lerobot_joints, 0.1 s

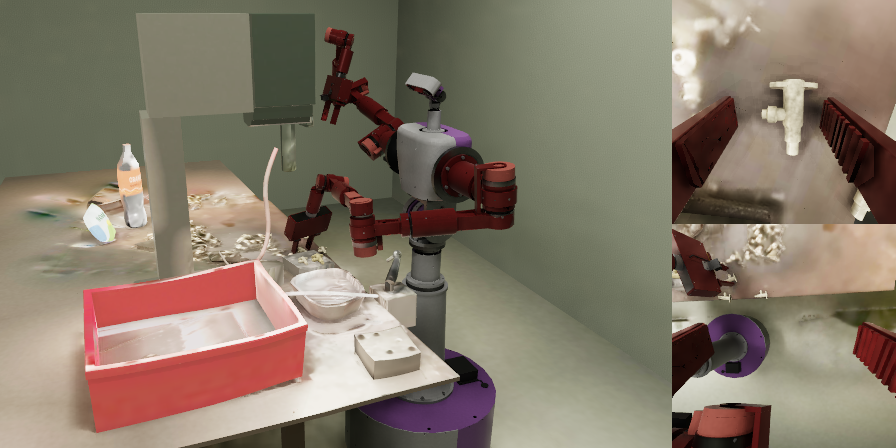R joints 58 17 13 -115 132 127 59, 193 -463 435, 30 3 -95, 1 -100 -3, 92. L joints 6 110 6 -75 -75 64 -29, 383 -229 21, 13 -37 -92, -94 -34 1, 55. Camera 943 1678 838, -32 -88 -34, -94 34 0
{"right_j1.pos": 58.4, "right_j2.pos": 16.9, "right_j3.pos": 13.1, "right_j4.pos": -115.1, "right_j5.pos": 131.5, "right_j6.pos": 127.3, "right_j7.pos": 58.8, "right_grip.pos": 100, "left_j1.pos": 5.8, "left_j2.pos": 110.1, "left_j3.pos": 6.1, "left_j4.pos": -75.1, "left_j5.pos": -75.2, "left_j6.pos": 64.0, "left_j7.pos": -28.7, "left_grip.pos": 60}

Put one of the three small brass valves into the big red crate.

{"right_j1.pos": 58.4, "right_j2.pos": 16.9, "right_j3.pos": 13.1, "right_j4.pos": -115.1, "right_j5.pos": 131.5, "right_j6.pos": 127.3, "right_j7.pos": 58.8, "right_grip.pos": 100, "left_j1.pos": 5.4, "left_j2.pos": 110.0, "left_j3.pos": 7.4, "left_j4.pos": -75.3, "left_j5.pos": -75.7, "left_j6.pos": 62.8, "left_j7.pos": -29.0, "left_grip.pos": 16}
